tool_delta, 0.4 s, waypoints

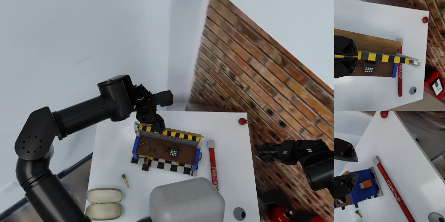R 404 1018 271, -55 81 22, -53 -14 -84, 23. L 3 971 353, 46 87 -20, -10 -17 -98, 0. Camera 1248, 2 91 41, 100 -2 0

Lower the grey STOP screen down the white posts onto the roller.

R500500500500500500501 L483494533500500500500
